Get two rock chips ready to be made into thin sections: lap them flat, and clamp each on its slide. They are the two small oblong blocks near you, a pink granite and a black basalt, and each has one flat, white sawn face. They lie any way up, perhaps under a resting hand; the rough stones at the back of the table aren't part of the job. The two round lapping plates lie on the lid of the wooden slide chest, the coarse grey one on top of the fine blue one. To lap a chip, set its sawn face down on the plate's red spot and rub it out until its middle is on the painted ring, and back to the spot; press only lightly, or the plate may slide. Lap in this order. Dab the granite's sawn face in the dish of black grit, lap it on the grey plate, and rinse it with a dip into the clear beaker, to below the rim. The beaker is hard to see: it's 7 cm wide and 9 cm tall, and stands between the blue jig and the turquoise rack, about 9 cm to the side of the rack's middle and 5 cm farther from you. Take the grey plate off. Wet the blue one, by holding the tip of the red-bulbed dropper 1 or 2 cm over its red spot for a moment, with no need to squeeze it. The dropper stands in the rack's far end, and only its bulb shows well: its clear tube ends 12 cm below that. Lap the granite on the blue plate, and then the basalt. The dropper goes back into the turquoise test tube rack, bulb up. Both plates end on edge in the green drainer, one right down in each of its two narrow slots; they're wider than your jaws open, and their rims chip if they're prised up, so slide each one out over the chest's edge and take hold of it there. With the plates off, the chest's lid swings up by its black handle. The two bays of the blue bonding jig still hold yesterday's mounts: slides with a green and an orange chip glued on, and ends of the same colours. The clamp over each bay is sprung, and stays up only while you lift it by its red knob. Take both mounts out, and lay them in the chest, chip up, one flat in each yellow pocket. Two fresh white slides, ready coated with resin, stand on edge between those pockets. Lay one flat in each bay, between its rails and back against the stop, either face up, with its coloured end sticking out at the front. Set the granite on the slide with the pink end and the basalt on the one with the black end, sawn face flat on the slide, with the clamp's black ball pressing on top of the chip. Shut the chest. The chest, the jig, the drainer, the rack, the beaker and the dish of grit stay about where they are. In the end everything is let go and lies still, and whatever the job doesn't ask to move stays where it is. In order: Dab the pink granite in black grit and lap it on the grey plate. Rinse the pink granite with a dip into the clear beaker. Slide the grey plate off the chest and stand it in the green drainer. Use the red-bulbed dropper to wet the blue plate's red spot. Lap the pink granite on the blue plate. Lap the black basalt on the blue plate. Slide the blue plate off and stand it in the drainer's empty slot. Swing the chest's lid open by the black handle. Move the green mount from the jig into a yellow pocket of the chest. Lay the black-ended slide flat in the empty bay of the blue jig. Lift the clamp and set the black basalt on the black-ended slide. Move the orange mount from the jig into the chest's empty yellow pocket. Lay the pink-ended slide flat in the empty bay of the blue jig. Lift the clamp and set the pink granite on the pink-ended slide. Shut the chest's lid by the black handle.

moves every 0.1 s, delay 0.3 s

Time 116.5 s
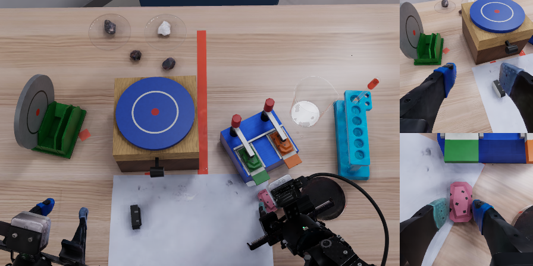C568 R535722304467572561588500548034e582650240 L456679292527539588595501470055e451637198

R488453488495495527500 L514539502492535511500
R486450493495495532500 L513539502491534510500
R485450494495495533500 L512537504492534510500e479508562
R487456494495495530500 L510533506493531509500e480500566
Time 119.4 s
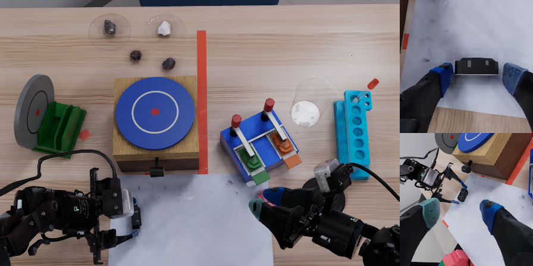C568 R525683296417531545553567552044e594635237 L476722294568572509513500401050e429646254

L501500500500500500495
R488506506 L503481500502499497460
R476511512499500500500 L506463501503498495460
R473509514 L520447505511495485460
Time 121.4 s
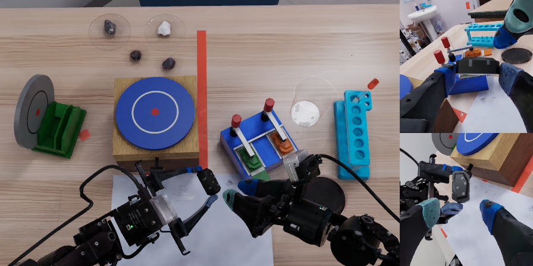C568 R515687300416532545553567551044e587645239 L509690304587500550548526417044e438655247

R492503504500500499495
R484505508500500499495
R482503509501500500495
R487503508501500500495
R490504506500500500495
R491503506500500500495
R495502504500500500495
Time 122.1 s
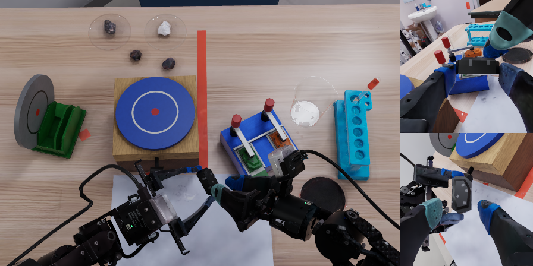C568 R510689303417532545554566552038e584648241 L509690304587500550548526417044e438655247

R499500502500500500495
R500500500500500500495
R500500500500500500495
R500500500500500500495
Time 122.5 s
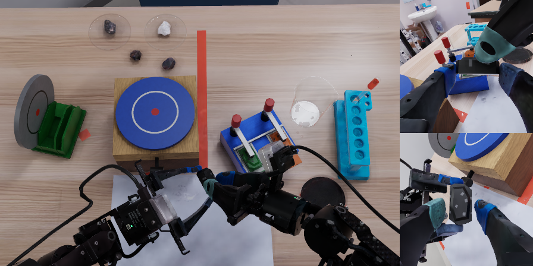C568 R507690305417532545554566552032e581651242 L509690304587500550548526417044e438655247

R500499500500500500495
R500499500500500500495
R501500500500500500495
R501500500500500500495
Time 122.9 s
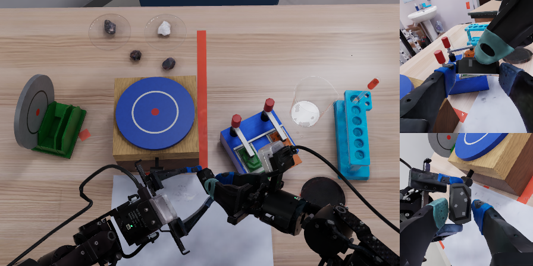C568 R507690305417533545554566552025e581651242 L509690304587500550548526416044e438655247

R501500500500500500477 L500500500500500500524
R500500500500500500477 L500500499500500500524
R500500500500500500477 L500500500500500500521
hold
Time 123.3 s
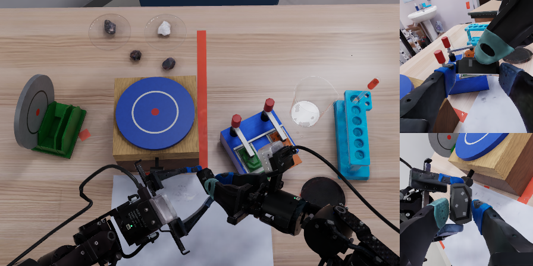C568 R507690305417533545554566552024e581651242 L509690304587500550548526416045e438655247

hold
hold
hold
L485499492499499500500
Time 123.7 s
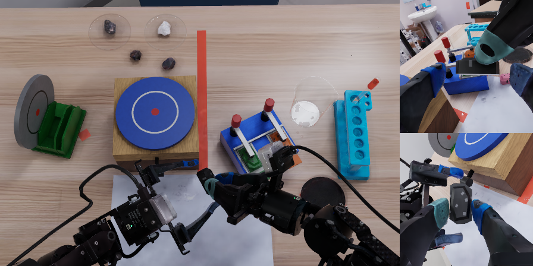C568 R507690305417533545554566552024e581651242 L509690304587500550548526416067e437654246

L470499485499498500500
R489497514504497491490 L454496483493487500500
R478494528508493482490 L448490487488478501500
R467484543513489478490 L445486486484473501500
R464485548514488474490 L444483487483471500500
R464486551514488473490 L444483486483471500500
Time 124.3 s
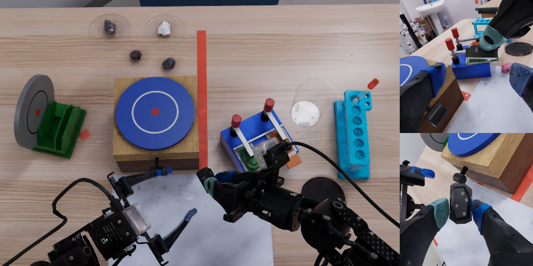C568 R505692307419541543559559555024e579651246 L496689300580503559557522421067e430648240

R464487550513488472490 L444483486483471500500
R469493544512489475490 L450485486484474500500e483454495
R473498539510490478490 L457485487486477500500e487458505
R485512522505495487490 L468489490490483500500
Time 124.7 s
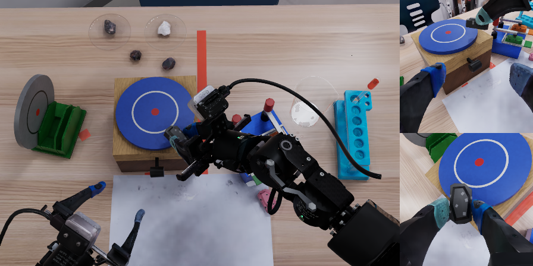C568 R492688325431561539564525573024e567653266 L472683296549520585586507449067e419632231

R494519509502498495490 L478492493492489500500
R501517500 L489497496495494500500
R501509499 L498498498
R497500499
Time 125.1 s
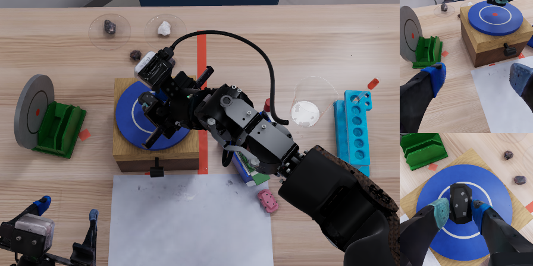C568 R482687338442571541558501581024e553648280 L456678292522535591597500476067e414617232

R497500499
R498500499
R498500498
R498500499
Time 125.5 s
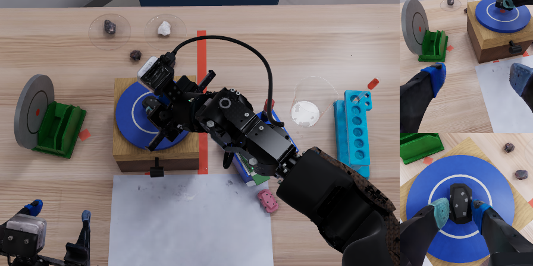C568 R483691338444572541559500581024e553648280 L454677291520538590598500479067e414614235

hold
hold
hold
hold
R501504499
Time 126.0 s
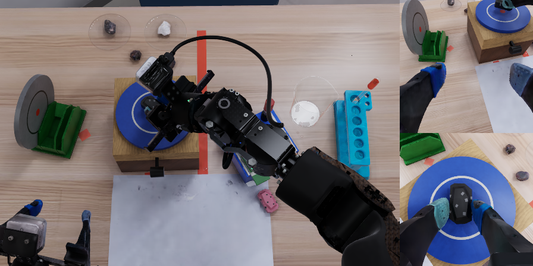C568 R483691338443572540558500581024e552648280 L454677291519538590598500479067e414614235

R501508499
R501512498
R500512498
R499507498
R500504498
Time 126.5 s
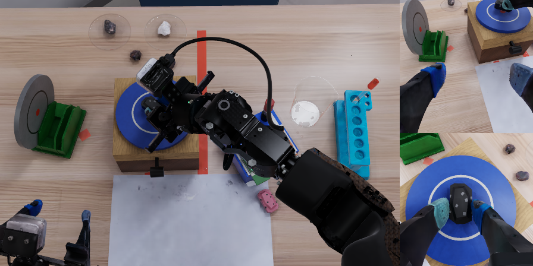C568 R483692338443571541558500581024e552648280 L454677291519538590598500479067e414614235

R497503492
R492503486
R488504481
R488504480
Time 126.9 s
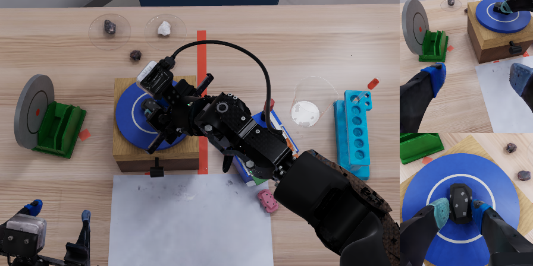C568 R482694338443571541558500581024e552649279 L454677291519538590598500479067e414614235

R489504481
R491504482
R494503488
R498504493e501499502
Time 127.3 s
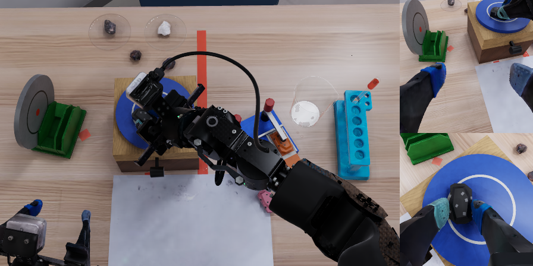C568 R478694333443571542558499581024e551650278 L454677291519538590598500479067e414614235

R501503497
R502503498
R503503500
R504503500
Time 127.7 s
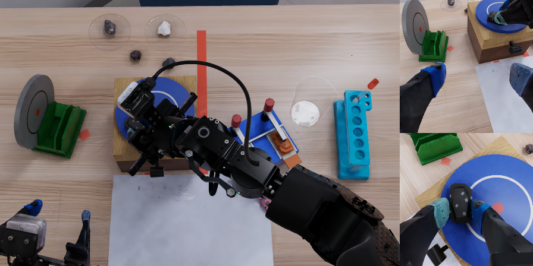C568 R475694329442571541558500582024e550651277 L454677291519538590598500479067e414614235

R503503500
R503503500
R503502500
R503502500
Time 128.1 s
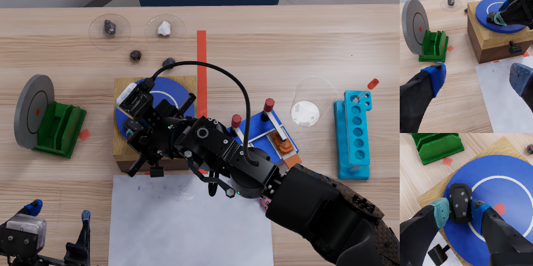C568 R475694329442571541558500582024e550651277 L454677291519538590598500479067e414614235

R502502500
R502502500
R502502499
R502502500
R501502499
R501502499
R501502499
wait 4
R507500508
R514499515
R519499522
R520499524501503499490
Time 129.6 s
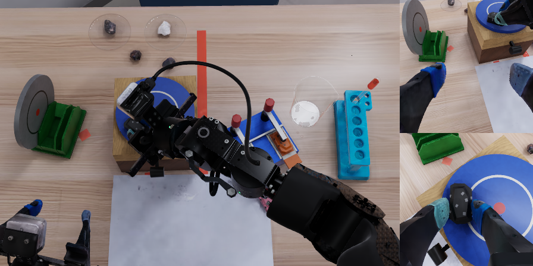C568 R475694329442571540557500582024e551650278 L454677291519538590598500479067e414614235

R517498521
R516498519
R510498513
R505499508
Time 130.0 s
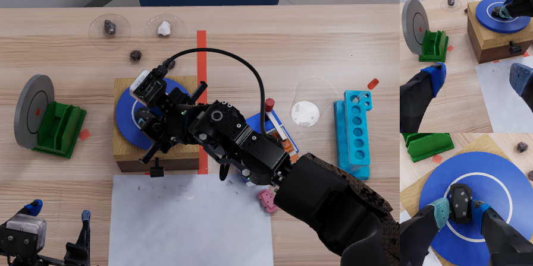C568 R481694334442571539557501582024e552649280 L454677291519538590598500479067e414614235

R501498504
R501498503
R501498503
R501498503
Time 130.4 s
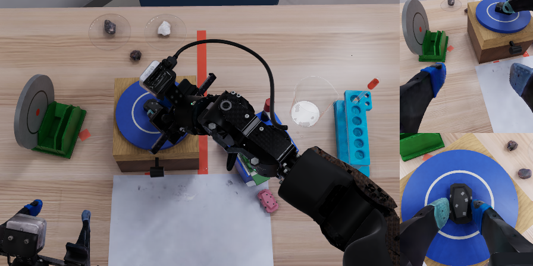C568 R484694338443572540557501582024e553648281 L454677291519538590598500479067e414614235

R501498503
R500498502
hold
hold
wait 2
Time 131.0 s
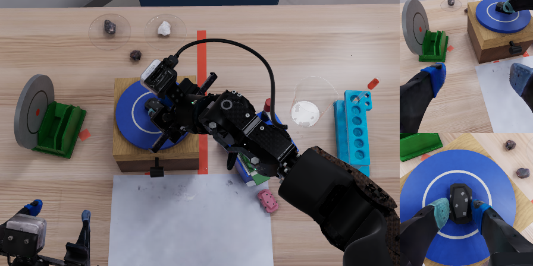C568 R484694338443572540558500581024e554648280 L454677291519538590598500479067e414614235

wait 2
R501483497
R504467494501502500490
R516471476502505502490
R523483456502507505490
R534497443500509503490
R533496442500509503490
R529499445502509504490
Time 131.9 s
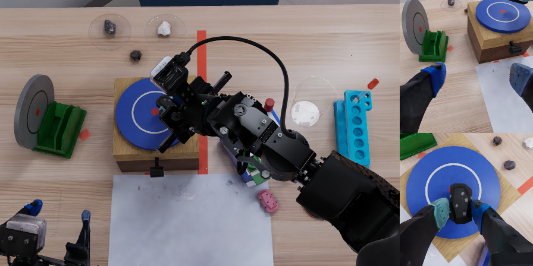C568 R492687334449573545565498576024e562648277 L454677291519538590598500479067e414614235

R530508446501511504490e530498445
R520531460500512504490e511506451
R509549475500513504490
R502554489499511502490
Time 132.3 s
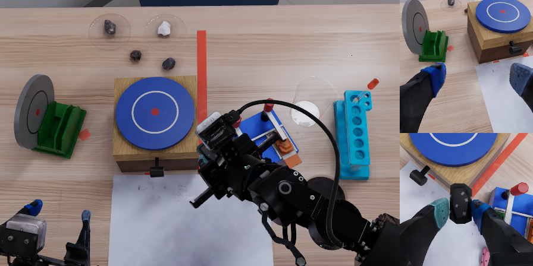C568 R509689313458573554577497564024e577650260 L454677291519538590598500479067e414614235

R497550494499508502490
R493539499500504503490e477515489
R493532500500502503490e479512491
R495520501
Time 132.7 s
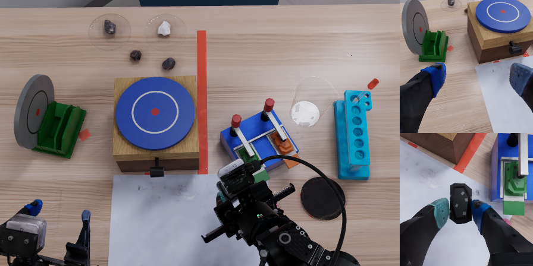C568 R516708305467573560587498550024e577653246 L454677291519538590598500479067e414614235

R495511502
R493506502502500503490
R492504502501500503490
R492501502501500503490
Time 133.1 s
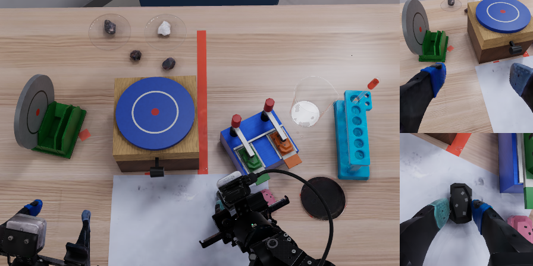C568 R516720304469574560588498547024e571657244 L454677291519538590598500479067e414614235

R492499501
R494499500
R494498500
R494498500
